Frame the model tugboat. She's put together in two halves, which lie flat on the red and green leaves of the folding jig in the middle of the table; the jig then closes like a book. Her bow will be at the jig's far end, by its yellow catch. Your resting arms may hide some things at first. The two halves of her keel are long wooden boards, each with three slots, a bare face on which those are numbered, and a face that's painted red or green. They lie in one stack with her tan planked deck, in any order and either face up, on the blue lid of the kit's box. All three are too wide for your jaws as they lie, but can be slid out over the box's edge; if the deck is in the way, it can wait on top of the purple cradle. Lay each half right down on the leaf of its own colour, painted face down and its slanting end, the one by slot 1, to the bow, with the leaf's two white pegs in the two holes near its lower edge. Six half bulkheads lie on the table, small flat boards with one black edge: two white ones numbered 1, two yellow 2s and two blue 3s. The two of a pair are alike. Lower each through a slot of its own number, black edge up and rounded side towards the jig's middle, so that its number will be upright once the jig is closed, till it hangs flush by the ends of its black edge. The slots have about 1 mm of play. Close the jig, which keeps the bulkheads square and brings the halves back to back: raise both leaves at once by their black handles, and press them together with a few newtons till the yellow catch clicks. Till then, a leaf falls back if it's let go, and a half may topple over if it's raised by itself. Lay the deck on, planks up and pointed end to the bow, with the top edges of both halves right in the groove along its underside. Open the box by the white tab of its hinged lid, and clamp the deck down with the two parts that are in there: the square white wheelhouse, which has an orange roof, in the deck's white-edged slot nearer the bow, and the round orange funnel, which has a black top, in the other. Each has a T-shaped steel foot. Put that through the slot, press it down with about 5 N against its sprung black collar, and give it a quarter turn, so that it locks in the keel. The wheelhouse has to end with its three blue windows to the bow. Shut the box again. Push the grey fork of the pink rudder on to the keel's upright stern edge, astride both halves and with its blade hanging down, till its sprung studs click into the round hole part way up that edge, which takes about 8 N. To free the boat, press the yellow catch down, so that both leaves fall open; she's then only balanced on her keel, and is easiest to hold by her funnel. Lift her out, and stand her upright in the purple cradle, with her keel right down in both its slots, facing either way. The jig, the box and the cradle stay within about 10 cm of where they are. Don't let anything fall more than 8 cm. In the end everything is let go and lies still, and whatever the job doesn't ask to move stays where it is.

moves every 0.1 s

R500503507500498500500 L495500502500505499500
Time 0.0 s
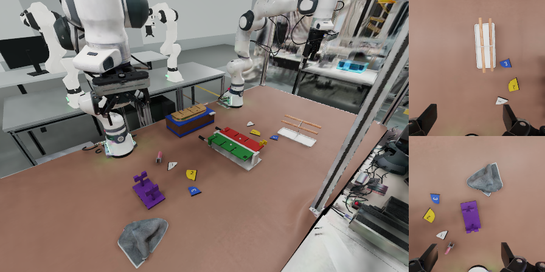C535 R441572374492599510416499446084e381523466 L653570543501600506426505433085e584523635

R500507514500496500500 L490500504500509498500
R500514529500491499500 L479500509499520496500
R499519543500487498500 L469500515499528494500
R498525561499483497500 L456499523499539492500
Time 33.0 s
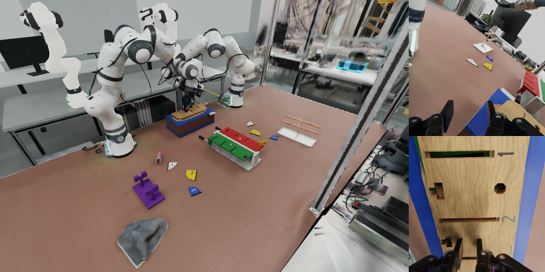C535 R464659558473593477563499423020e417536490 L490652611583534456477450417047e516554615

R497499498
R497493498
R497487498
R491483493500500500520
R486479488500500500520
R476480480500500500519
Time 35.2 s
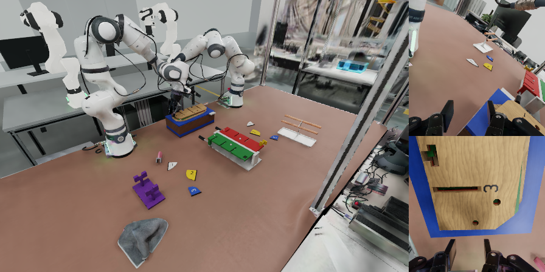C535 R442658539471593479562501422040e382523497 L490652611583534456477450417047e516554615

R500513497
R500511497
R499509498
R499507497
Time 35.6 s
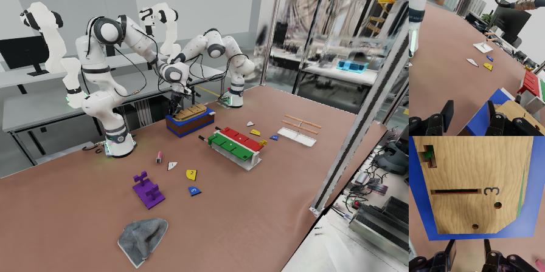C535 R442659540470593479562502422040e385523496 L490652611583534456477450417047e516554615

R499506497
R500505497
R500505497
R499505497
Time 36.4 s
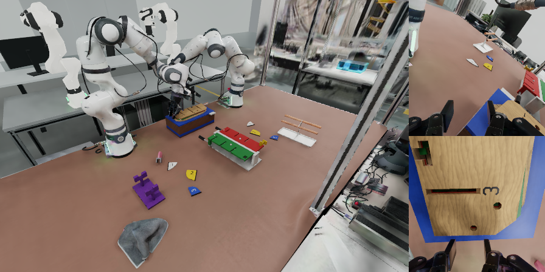C535 R442661539472593478563500422040e385523496 L490652611583534456477450417047e516554615

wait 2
R503499502501500499500
R505500504501500498500
R507500506502500497500
R508500507502500497500
R508500507502500497500
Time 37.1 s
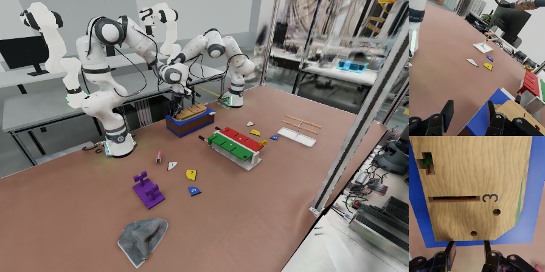C535 R444661540475594479563500422040e385523496 L490652611583534456477450417047e516554615

R508500507502500497500
R509499508503500497500
R510499509503500497500
R510499509503500496500
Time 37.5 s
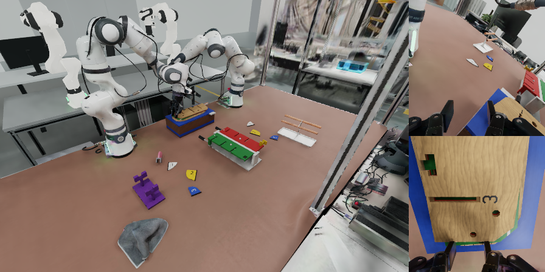C535 R446661542477596482563500422040e386523496 L490652611583534456477450417047e516554615

R510499509503500497500
R510499509503500496500
R510499508503500497500
R510498508503500497500
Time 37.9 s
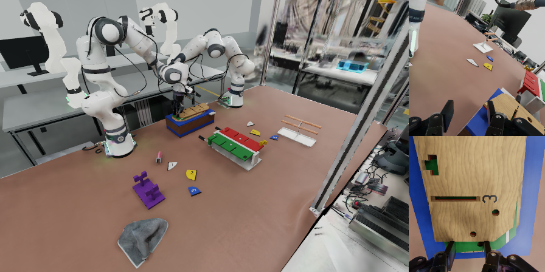C535 R449661544481597484563500422040e386523496 L490652611583534456477450417047e516554615

R509498508503500497500
R507498506502500498500
R505499505
R503499503
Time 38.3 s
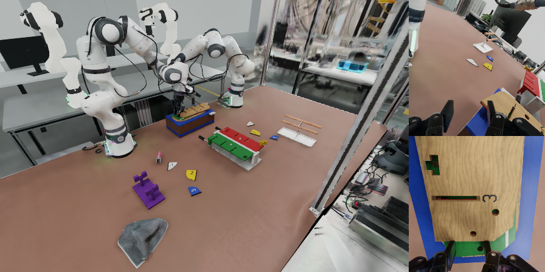C535 R450661545483597486563500422040e386523496 L490652611583534456477450417047e516554615

R503499503
R502499503
R502498503
R502498502
R502498502
R502498502
R502498502
R501498501
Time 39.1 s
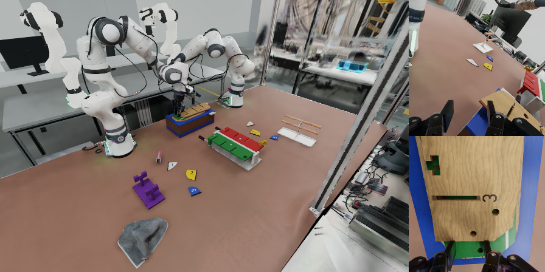C535 R451661546483598486563500422040e386523496 L490652611583534456477450417047e516554615

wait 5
R499502499
hold
hold
hold
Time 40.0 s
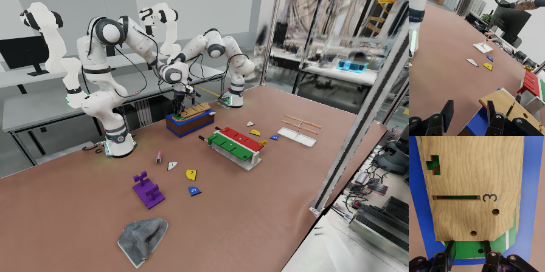C535 R451661546483598487563500422040e386523496 L490652611583534456477450417047e516554615

hold
hold
hold
hold
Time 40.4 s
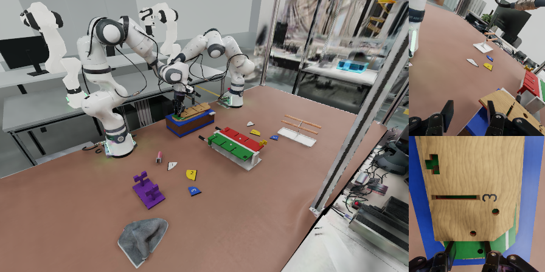C535 R451661546483598486563500422040e387523495 L490652611583534456477450417047e516554615

R500510500
R500511500
R499511502
R499508502
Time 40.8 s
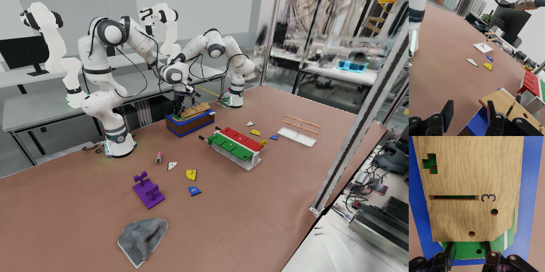C535 R451662545483597484564498423040e388523495 L490652611583534456477450417047e516554615

R499505502
R499503502503501500500
R500501503503501500500
R501499504503501499500
R503498506504501499500
R504498507504501499500
R505499508504501499500
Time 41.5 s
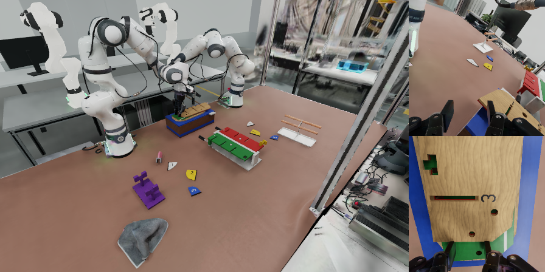C535 R452661546484597485563498423040e389524495 L490652611583534456477450417047e516554615

R506500509504501499500
R507501510504501499500
R508502511504501499500
R509504510503501499500
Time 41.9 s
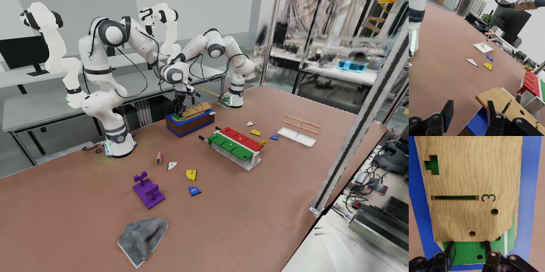C535 R453661547485598486563499422040e390524494 L490652611583534456477450417047e516554615

R509505510503500499500
R509505511503500499500
R509504512503500498500
R508506512504501498500
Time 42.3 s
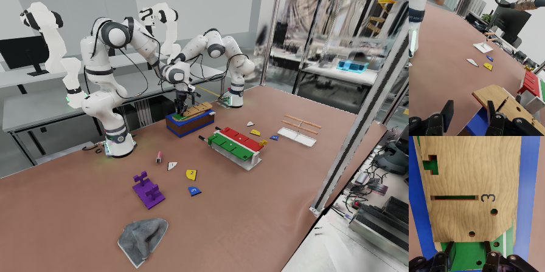C535 R455662549486598486563498423040e393525493 L490652611583534456477450417047e516554615

R508505512504501498500
R508504512504501499500
R509503513504500498500
R509503513504500499500
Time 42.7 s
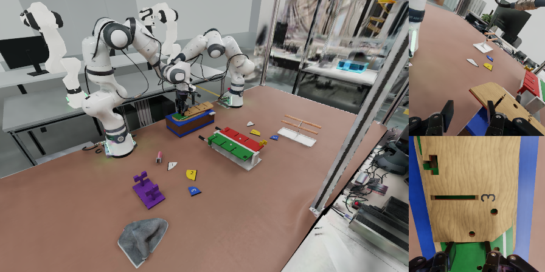C535 R457662550487598487563498422040e395525492 L490652611583534456477450417047e516554615

R509503513504500499500
R509503513504500498500
R509503513504500498500
R509504513504500498500
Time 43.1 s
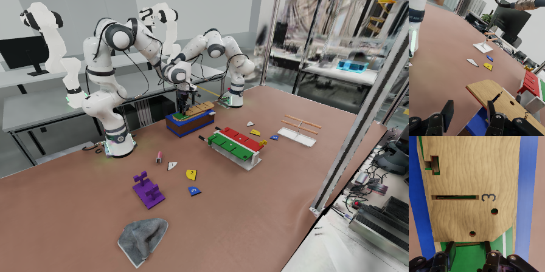C535 R459662552488599488563498423040e397526491 L490652611583534456477450417047e516554615

R509503513504500498500
R509502513504501499500
R509501513504501499500
R508503512504500499500
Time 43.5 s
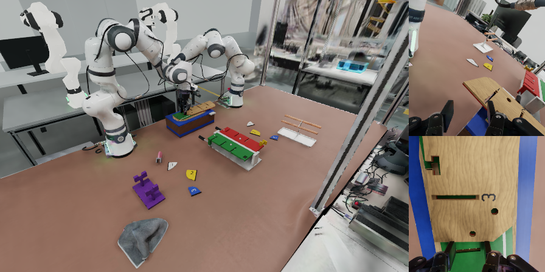C535 R461662554489599490563499422040e399527491 L490652611583534456477450417047e516554615

R508502511504500499500
R506502509503500499500
R504502508503500499500
R503501507
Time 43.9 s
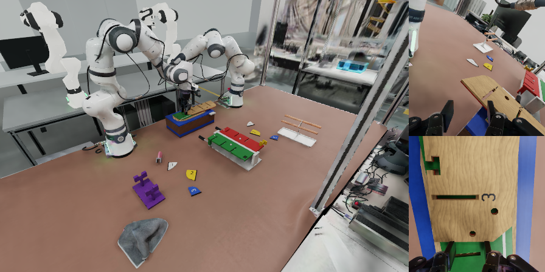C535 R462662555489599490563499422040e401527490 L490652611583534456477450417047e516554615

R502500507
R500500500500500500500
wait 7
R499492499 L502501499495500501500
R498485498 L505503498489499503500
R500472492501500499540 L509506497480499505500
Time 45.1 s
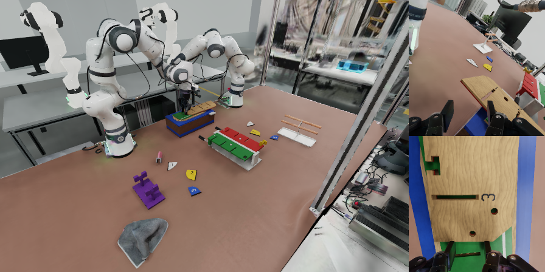C535 R462661555489599491562500422041e400527491 L491652611583533456479445419047e516554616

R501460486501500499540 L512508496473499506500
R511456469502498495540 L515510495469500507500
R518456454502498492531 L516511494467501507500
R526460436503498489519 L516512492466502507500
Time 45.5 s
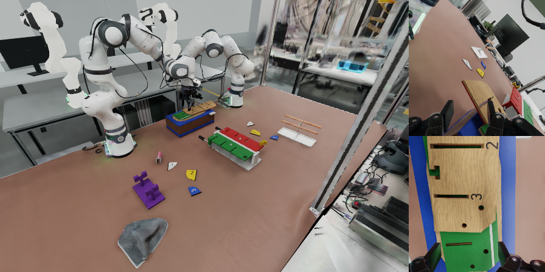C535 R467651551489599498563505422081e389524493 L495655611583525451487422439047e513556619

R530465421503498487507 L515512491465503507500
R534467413504498486500 L515513490465503507500
R537468412506498485500 L514515491466502506500
R537468415508498485500 L514516491467502506500
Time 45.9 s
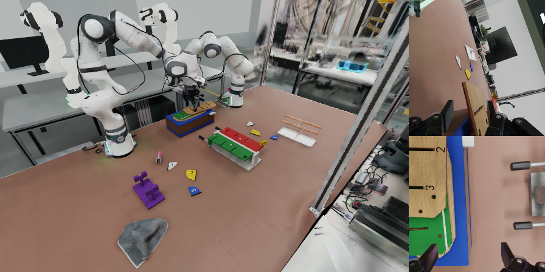C535 R479642528499600503565503424084e376522497 L499657609583513445495405469047e509558623

R537468418509498486500 L513516491468502505500
R537468420509498486500 L510514492473503504500
R538467423509499486500 L506512493478503503500
R539466425509498486500 L501509495487503501500
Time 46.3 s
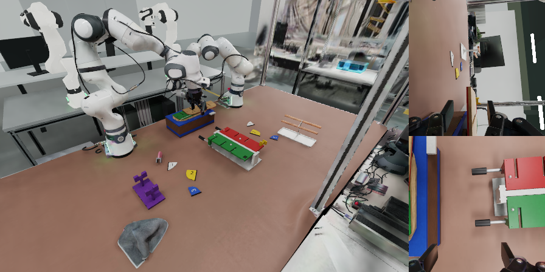C535 R491634503510599512566503425084e374521494 L504659608583503444500400495047e506562625

R540463428510498486500 L497507495493503500500
R543462430510498486500 L501506492496503499500
R545463432511497486500 L507505487498503499500
R544468439511497488500 L515506482498503499500
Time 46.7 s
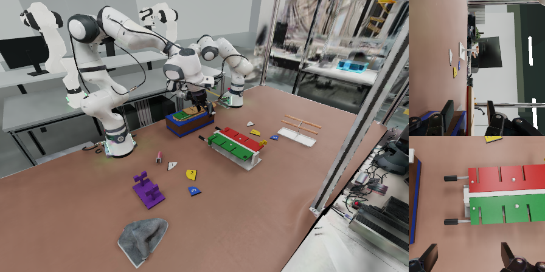C535 R502625479522596519567499426084e377521489 L504659607583501444501400499047e505563625

R542471445511497489500 L523506479499503499500
R538475456510497491500 L526506479500503499500
R534477465509497491500 L526506480500503500500
R527480477508497493500 L518506484501504501500
